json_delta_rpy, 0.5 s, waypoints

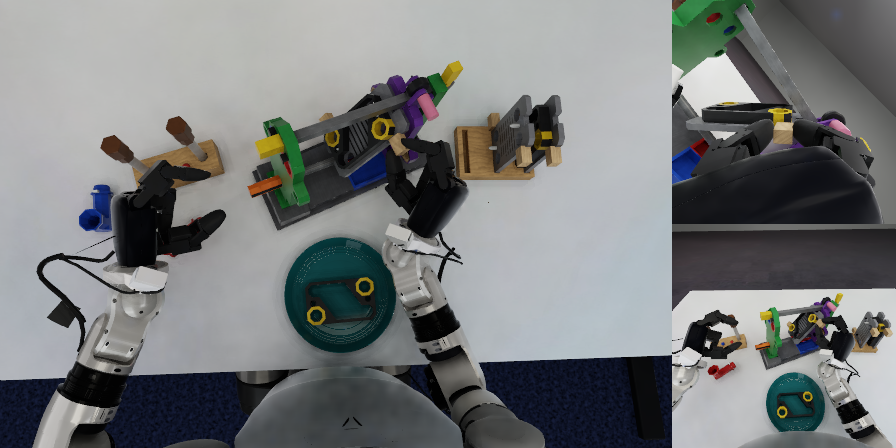R 367 -85 155, 85 52 3, 32 -58 75, 17, tips -12 69 124, -12 95 121, -48 41 56. L 296 162 192, 45 -85 -29, 74 17 65, 44, tips 11 50 125, 12 103 132, 47 35 55. Camera 155 15 692, 20 -1 -98, -3 -100 1

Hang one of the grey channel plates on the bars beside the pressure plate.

{"right": {"position": {"x": 1.9, "y": -4.1, "z": 4.0}, "rotation": {"roll": -15.9, "pitch": -6.5, "yaw": 0.7}, "grip": 0.00, "thumb": {"thumb_x": 0.0, "thumb_y": -0.1, "thumb_z": 0.0}, "index": {"index_x": -0.1, "index_y": 0.4, "index_z": 0.1}}, "left": {"position": {"x": 0.7, "y": 0.8, "z": -0.7}, "rotation": {"roll": -0.2, "pitch": -0.7, "yaw": -0.4}, "grip": 0.53, "thumb": {"thumb_x": -0.3, "thumb_y": 0.9, "thumb_z": -0.1}, "index": {"index_x": -0.3, "index_y": -1.2, "index_z": -0.2}}}
